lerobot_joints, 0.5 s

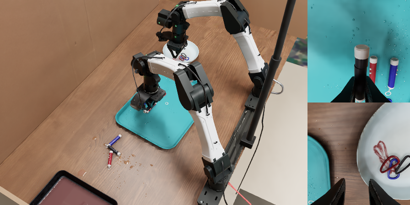R joints -2 125 102 -67 -1 -2, 422 -264 74, 1 0 -100, 0 -100 0, 29. L joints -25 122 99 -67 -1 -108, 371 74 76, 0 0 -100, 99 -14 0, 12. Camera -74 849 1120, 32 -57 -76, -87 -49 0
{"right_j1.pos": -2.0, "right_j2.pos": 124.5, "right_j3.pos": 101.5, "right_j4.pos": -66.9, "right_j5.pos": -0.9, "right_j6.pos": -2.0, "right_grip.pos": 31, "left_j1.pos": -25.4, "left_j2.pos": 122.3, "left_j3.pos": 99.1, "left_j4.pos": -66.7, "left_j5.pos": -0.7, "left_j6.pos": -108.0, "left_grip.pos": 12}

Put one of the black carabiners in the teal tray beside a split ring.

{"right_j1.pos": -11.9, "right_j2.pos": 131.7, "right_j3.pos": 115.1, "right_j4.pos": -71.7, "right_j5.pos": -0.8, "right_j6.pos": -5.7, "right_grip.pos": 32, "left_j1.pos": -30.4, "left_j2.pos": 124.8, "left_j3.pos": 104.9, "left_j4.pos": -68.4, "left_j5.pos": -0.4, "left_j6.pos": -114.8, "left_grip.pos": 5}
